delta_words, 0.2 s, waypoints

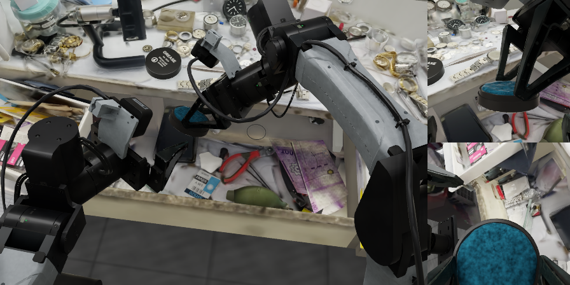R -23 547 435, -80 60 -4, 32 49 81, 63. L -83 534 392, 63 23 74, 76 3 -65, 97. Camera 779, 1 82 57, 100 -1 0

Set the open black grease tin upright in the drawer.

R left 13 down 43 away 3 tipaway 5 ccw 2 tipright 3 close 11 L left 18 down 6 near 35 tipnear 4 cw 2 tipleft 1 open 1
